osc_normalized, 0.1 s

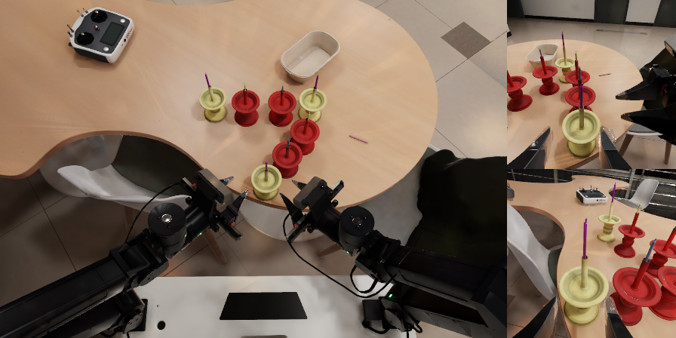R 249 -66 132, 70 68 -23, 70 -71 4, 39. L 238 54 188, 68 -69 -24, -71 -70 -1, 40. Camera -43 12 902, 41 1 -91, -1 -100 -1

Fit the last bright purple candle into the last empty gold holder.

[-0.007, -0.008, 0.003, 0.000, 0.000, 0.000, 0.09, 0.000, 0.000, 0.000, 0.000, 0.000, 0.000, 0.09]
